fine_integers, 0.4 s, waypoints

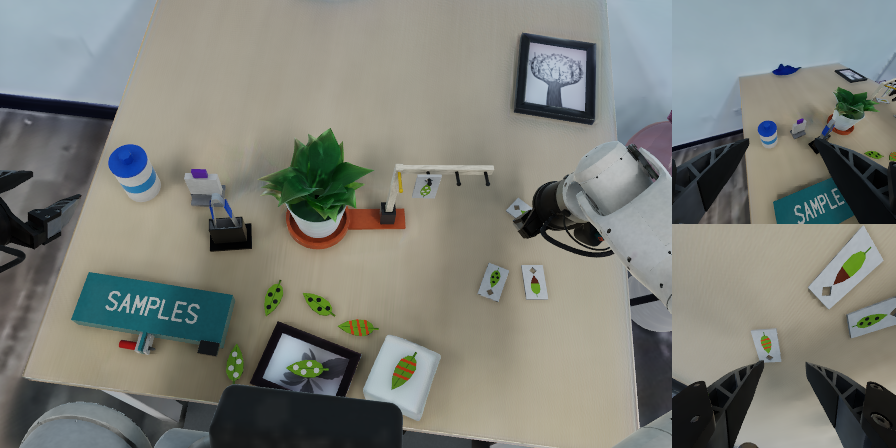R 530 -299 60, 27 20 -94, -73 68 -6, 50. L 356 415 285, 77 -29 -57, -34 -94 1, 80. Camera 20 -25 988, 43 6 -90, 13 -99 0
52977,-29922,6048,-11400,25700,1041,4976,35643,41474,28540,25999,-4530,13557,7960

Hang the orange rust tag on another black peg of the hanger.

55058,-30997,5696,-12752,26348,1087,4976,35643,41474,28541,25999,-4531,13557,7960
